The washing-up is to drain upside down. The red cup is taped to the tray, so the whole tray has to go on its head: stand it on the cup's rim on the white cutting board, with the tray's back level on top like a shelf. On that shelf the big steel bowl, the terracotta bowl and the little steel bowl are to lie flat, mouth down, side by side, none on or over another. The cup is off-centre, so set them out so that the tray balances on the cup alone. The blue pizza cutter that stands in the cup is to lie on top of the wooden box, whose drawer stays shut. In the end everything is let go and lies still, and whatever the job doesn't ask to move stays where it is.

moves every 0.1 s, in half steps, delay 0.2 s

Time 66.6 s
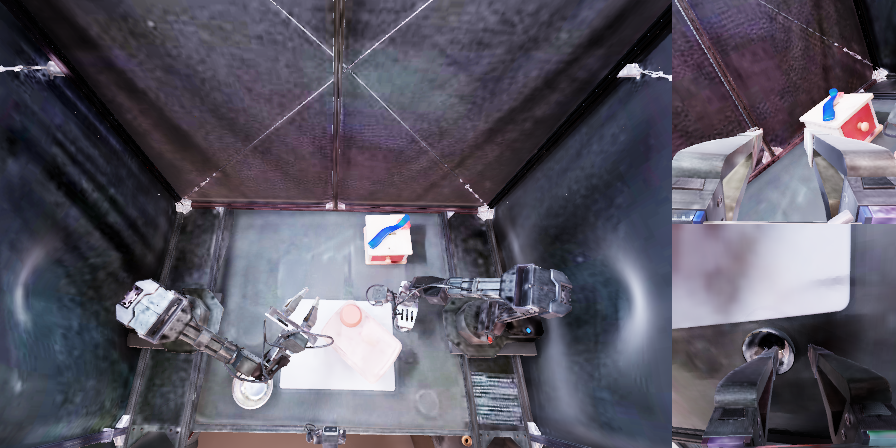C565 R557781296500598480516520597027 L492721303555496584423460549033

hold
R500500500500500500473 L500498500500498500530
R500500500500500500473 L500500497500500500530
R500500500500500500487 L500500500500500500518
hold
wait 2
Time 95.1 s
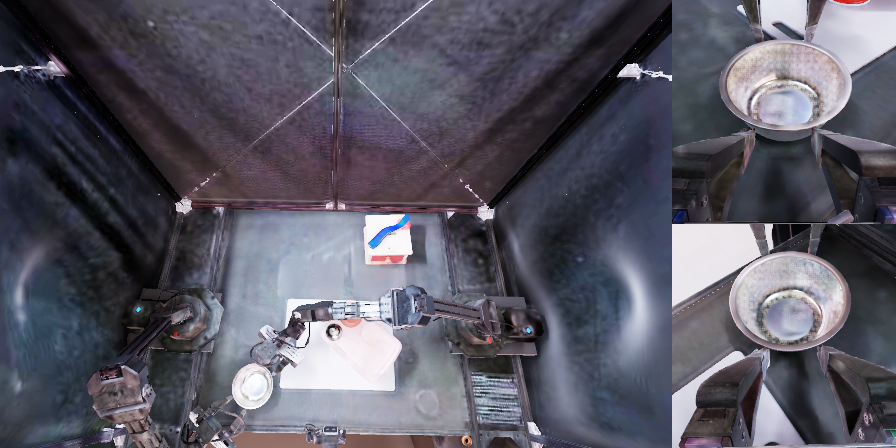C565 R450772255451562439421499562044 L438771236554550568421502561045

R537370482491496513500 L555392514504496493500
R556378486488496513500 L573396517507492490500
R572394492485496514500 L589404521509490487500
R582406496484498515500 L598410523509492487500
R582424496482498514500 L598422523509492487500
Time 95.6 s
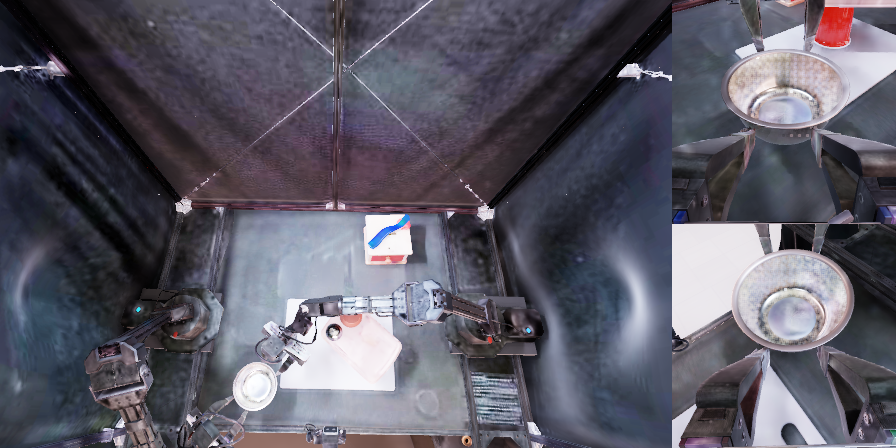C565 R458752255449556435420497560044 L446752237556544570422501562045

R578436497484500512500 L593432525506494487500
R565450496486498509500 L582444522505494488500
R568456499486498509500 L582450525507494490500
R574462502486498509500 L588450528508494488500
R567466503488500508500 L582456531507494490500
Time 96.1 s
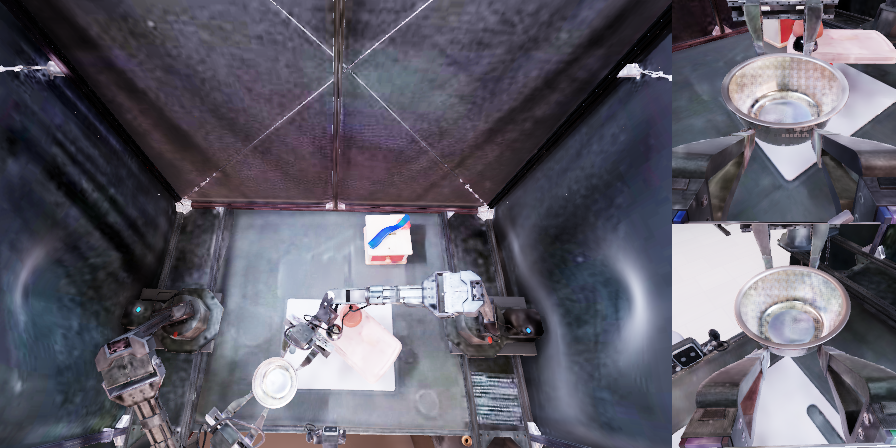C565 R474739258445544429420496560044 L462740239558535573421502562045

R568470505486500506500 L584460532507494490500
R574470507485498508500 L588460533508494488500
R570474506488498508500 L583464534507494490500
R570476509488498508500 L586466536508494491500
R576480509486498506500 L590464538508496491500
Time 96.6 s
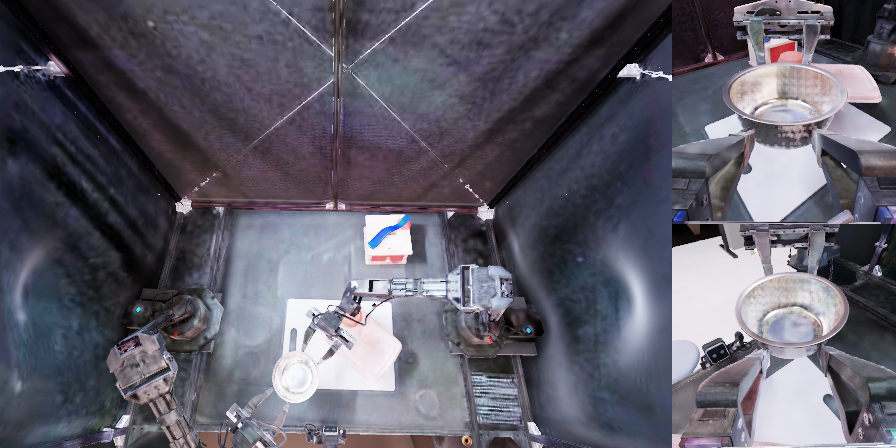C565 R488732262442534426421496561044 L476732243559526576421502561045

R571484510486498506500 L583468537507496490500
R570486515486500506500 L584468541507496490500
R576490514486500506500 L589468542507496490500
R572492513489500506500 L583468542505496491500
R572494516489500506500 L583468545505496491500
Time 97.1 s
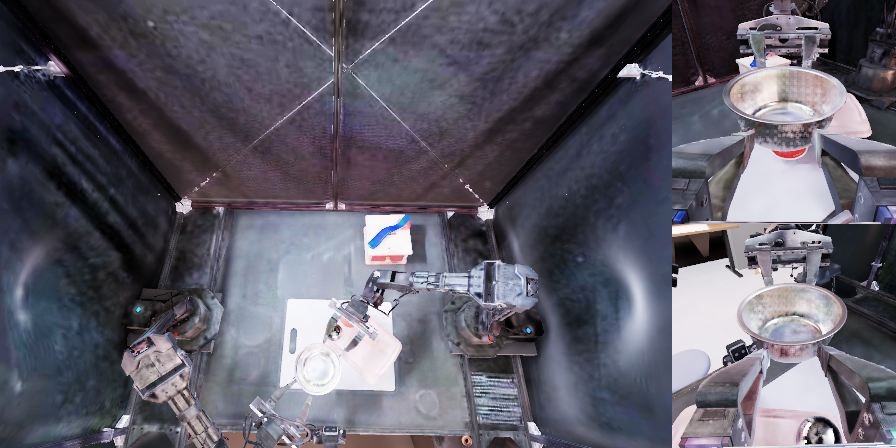C565 R503726267439523424421495561044 L491727247561517578421502561045

R576494517488498505500 L587466546507498490500
R570496517489498503500 L582468547507496490500
R572498519488500505500 L583468548507496490500
R572502516489500503500 L582468547507498490500
R568502518489500503500 L576470547505498491500
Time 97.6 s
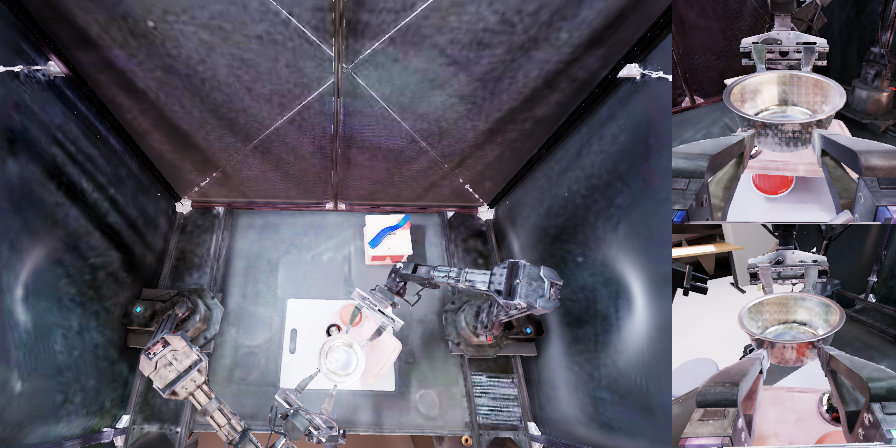C565 R518722272438514423422495562044 L506723253561510578421502562045

R544506510492498500500 L556474539503498494500
R539510508493498499500 L549476536503496494500
R537512506493498499500 L547476534501498493500
R537514506493500499500 L546478536501496493500
R533512505 L542476535501498493500
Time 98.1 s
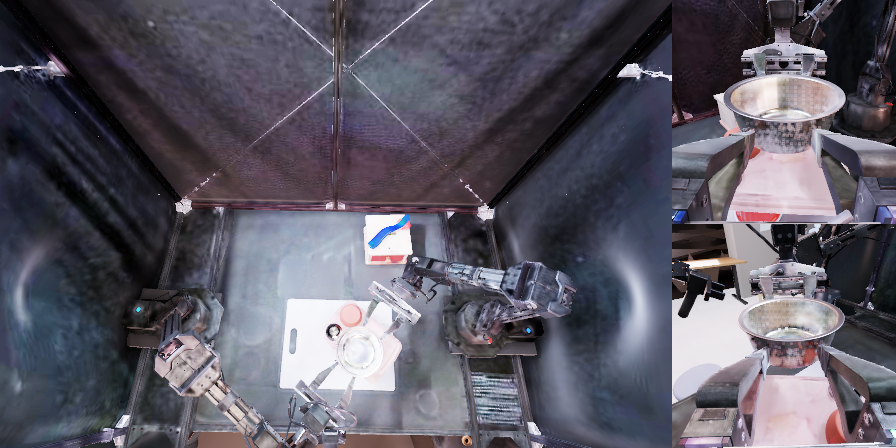C565 R528720276437508423422495563044 L516721257562505578422501562045

R527514503 L536478532501498493500
R524514503496498499500 L533478532500496494500
R521514503 L530478530501496496500
R521514500494498497500 L531478531500496494500
R521514500494500497500 L530478530500498494500
